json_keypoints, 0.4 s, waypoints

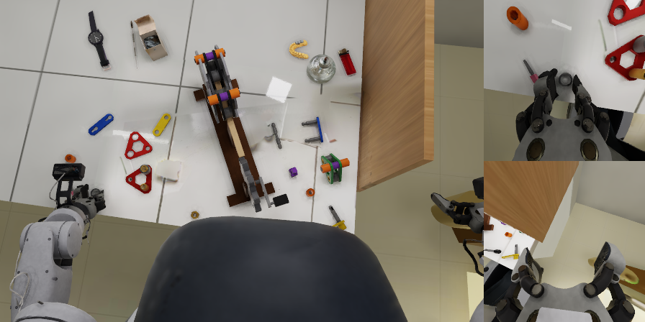R 354 -447 206, 75 30 -58, 38 -93 1, 121. L 258 423 18, 49 7 -87, 15 -99 0, 27. Camera 177 14 1030, 21 2 -98, 11 -99 0
{"right": {"points": [263.5, -483.2, 276.3, 327.3, -382.1, 205.3, 380.7, -512.1, 207.3]}, "left": {"points": [198.8, 414.0, 121.6, 261.6, 399.1, 17.8, 254.7, 446.0, 17.7]}}

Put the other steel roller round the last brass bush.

{"left": {"points": [199.3, 411.0, 129.7, 260.2, 409.7, 25.8, 257.2, 429.5, 25.8]}}
